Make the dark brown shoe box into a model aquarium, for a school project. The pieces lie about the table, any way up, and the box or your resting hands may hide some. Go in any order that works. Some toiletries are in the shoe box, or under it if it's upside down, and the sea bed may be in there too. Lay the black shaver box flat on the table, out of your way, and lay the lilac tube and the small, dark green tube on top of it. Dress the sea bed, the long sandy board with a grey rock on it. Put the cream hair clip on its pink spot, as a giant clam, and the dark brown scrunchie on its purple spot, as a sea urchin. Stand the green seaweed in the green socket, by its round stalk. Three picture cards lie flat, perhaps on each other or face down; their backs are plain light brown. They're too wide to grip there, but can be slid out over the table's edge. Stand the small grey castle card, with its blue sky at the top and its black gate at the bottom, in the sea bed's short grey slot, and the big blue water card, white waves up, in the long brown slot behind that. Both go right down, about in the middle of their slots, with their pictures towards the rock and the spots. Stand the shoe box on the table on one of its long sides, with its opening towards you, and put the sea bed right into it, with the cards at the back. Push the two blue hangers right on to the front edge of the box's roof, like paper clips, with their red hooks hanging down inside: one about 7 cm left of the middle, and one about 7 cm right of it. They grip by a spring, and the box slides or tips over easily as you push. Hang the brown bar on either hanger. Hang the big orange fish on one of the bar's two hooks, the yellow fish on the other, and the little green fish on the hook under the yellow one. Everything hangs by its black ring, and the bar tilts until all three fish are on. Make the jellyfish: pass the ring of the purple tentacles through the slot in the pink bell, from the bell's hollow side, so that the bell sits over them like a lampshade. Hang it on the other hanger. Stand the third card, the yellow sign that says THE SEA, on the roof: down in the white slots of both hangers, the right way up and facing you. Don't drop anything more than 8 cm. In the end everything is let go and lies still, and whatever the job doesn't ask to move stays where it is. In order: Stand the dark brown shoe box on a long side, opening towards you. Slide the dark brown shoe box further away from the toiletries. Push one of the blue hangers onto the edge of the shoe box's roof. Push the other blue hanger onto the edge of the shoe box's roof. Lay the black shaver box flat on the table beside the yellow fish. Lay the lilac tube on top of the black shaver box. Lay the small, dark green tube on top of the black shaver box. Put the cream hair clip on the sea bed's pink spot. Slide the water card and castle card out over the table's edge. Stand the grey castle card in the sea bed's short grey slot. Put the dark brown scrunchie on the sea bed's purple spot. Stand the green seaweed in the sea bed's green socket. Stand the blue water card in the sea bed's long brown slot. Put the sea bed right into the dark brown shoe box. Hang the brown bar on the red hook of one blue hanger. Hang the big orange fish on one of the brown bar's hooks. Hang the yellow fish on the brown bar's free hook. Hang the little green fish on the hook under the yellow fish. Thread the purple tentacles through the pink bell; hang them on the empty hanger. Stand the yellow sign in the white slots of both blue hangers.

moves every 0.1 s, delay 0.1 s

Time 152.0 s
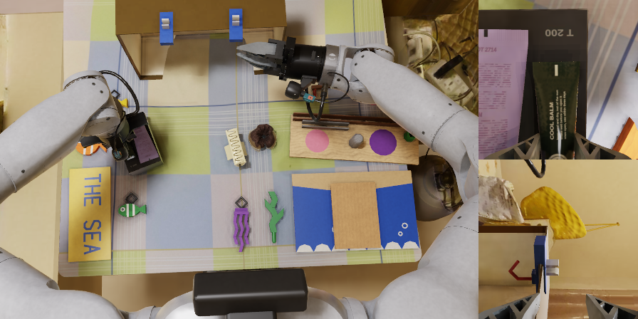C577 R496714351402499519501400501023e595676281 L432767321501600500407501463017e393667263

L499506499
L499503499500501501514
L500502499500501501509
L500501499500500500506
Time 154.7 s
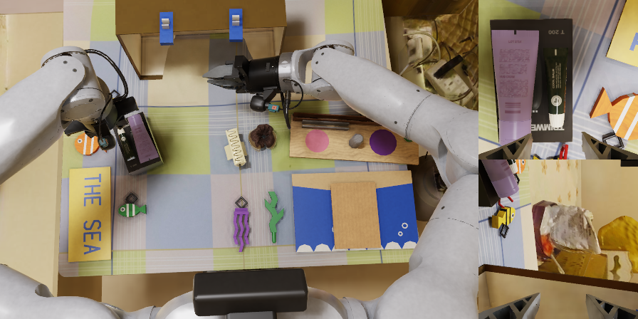C577 R479733342407535506465406504023e586673289 L432743321500600500407500463026e389659258

R477532475500490477500e476488517
R485532474500490475500e474487516
R492530475501491475500e474486515
R499528476501491474500e474485514
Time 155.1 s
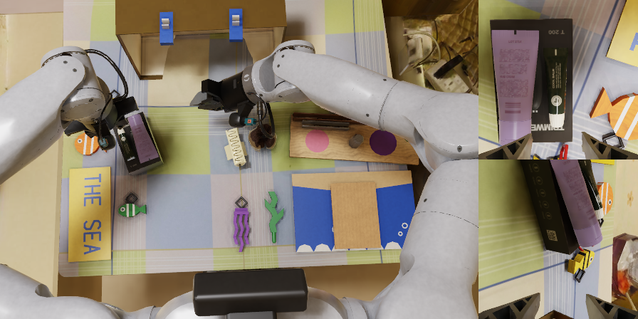C577 R473748333425566496434425498023e576668295 L432743321500600500407500463026e389659258

R506525478502491474500e473484512
R511520482503491475500e474484511
R518517484504492475500e475484509
R521512488504493476500e477485507
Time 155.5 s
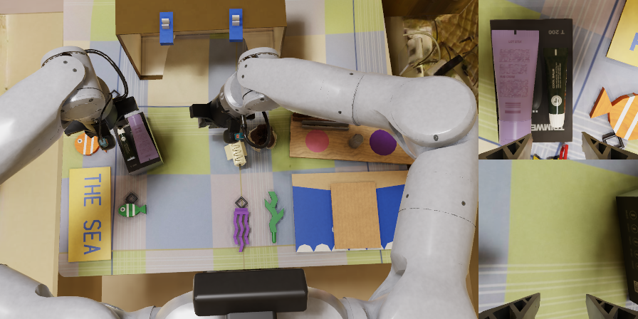C577 R479759325457590493411456487023e566662299 L432743321500600500407500463026e389659258

R522507490504493478500e478486506
R521503494504494480500e480487504
R520501495504495482500e483489503
R516499497504496486500e486491502
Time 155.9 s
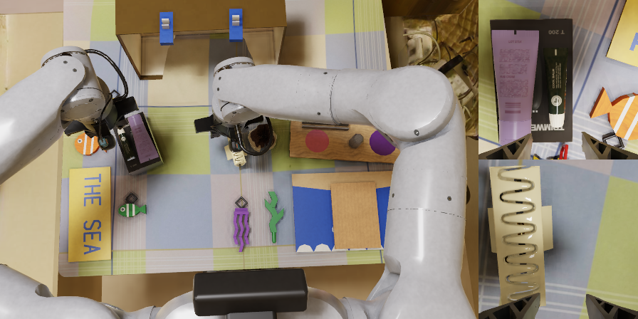C577 R489763322488599497403487478023e558657301 L432743321500600500407500463026e389659258

R512498498502497490500e490493501
R507498499501498494500e494496501
Re497498500
hold
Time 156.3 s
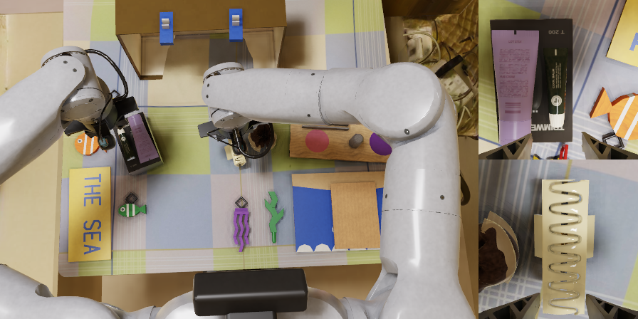C577 R494762322500600500403500475023e555655301 L432743321500600500407500463026e389659258

hold
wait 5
R500505496500500500522
R501509493500499500522
R502512489500498500512
